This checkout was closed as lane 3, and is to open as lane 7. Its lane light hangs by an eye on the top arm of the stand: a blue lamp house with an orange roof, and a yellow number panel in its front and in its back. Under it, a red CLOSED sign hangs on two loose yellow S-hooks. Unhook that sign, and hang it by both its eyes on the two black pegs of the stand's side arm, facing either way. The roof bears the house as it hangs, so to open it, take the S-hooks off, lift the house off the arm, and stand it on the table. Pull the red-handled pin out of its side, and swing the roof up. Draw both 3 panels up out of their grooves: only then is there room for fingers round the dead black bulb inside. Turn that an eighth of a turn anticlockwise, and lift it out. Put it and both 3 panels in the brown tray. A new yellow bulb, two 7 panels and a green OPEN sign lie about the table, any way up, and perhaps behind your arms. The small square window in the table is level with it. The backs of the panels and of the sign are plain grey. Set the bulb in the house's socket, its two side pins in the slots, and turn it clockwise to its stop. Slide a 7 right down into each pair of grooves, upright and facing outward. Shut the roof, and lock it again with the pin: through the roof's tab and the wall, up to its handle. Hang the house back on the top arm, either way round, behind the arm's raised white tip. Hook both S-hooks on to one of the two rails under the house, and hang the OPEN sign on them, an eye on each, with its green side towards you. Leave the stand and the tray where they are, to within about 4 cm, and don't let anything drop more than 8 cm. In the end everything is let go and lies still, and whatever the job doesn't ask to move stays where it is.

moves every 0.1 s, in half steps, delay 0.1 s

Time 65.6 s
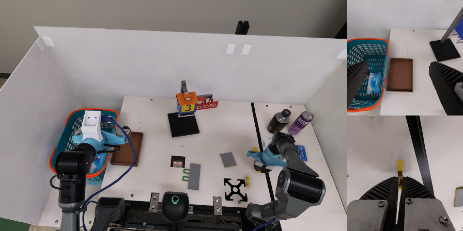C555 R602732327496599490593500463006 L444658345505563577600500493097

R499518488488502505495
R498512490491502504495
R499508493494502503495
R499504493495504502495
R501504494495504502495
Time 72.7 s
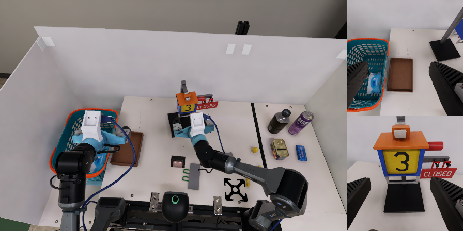C555 R520686374485536592599503516095 L444658345505563577600500493097

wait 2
R497506523
R496512543
R492516550
R494512533
R490510527
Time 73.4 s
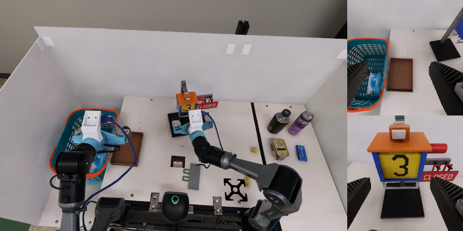C555 R519688379486536592599501515095 L444658345505563577600500493097

R491508525
R492508528
R494508524
R494506520
R493504512
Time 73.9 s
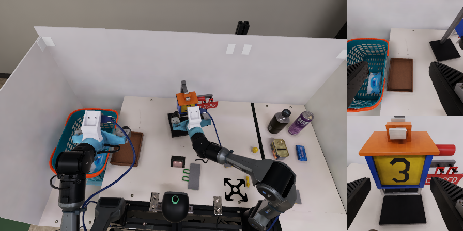C555 R519690384486536592599501515095 L444658345505563577600500493097

R493504512
R494506515
R495506518
R496504512
R496502507
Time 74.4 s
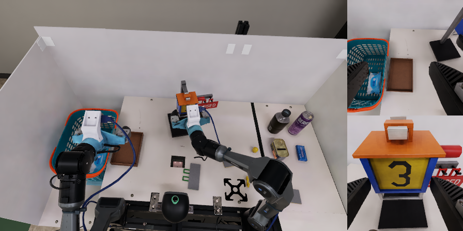C555 R518691387485536592599501515095 L444658345505563577600500493097

R496500503
R496500503499498502460
R497500501499498502460
R497500501499498502460
R497502501499498502460
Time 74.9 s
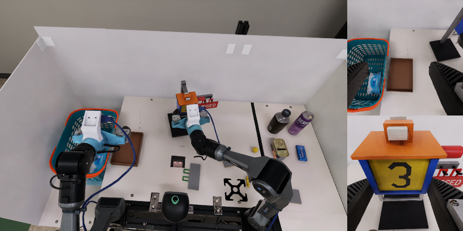C555 R518691387485536592599502515080 L444658345505563577600500493097

R499502502499498502460
R499502502500498500460
hold
hold
hold
